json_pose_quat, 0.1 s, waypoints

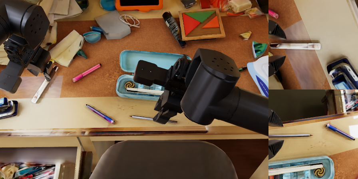R 430 -17 55, 5 34 -94, 99 -17 -1, 27. L 576 337 58, 22 9 -97, 38 91 17, 35. Camera -8 7 860, 54 5 -84, 1 -100 -5
{"right": {"position": [0.430, -0.017, 0.055], "rotation": [0.116, -0.754, -0.633, -0.133], "gripper": 0.027}, "left": {"position": [0.576, 0.337, 0.058], "rotation": [0.102, 0.202, 0.972, 0.066], "gripper": 0.035}}

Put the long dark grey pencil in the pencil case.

{"right": {"position": [0.436, -0.012, 0.054], "rotation": [0.112, -0.754, -0.633, -0.134], "gripper": 0.028}, "left": {"position": [0.576, 0.338, 0.058], "rotation": [0.102, 0.201, 0.972, 0.065], "gripper": 0.036}}
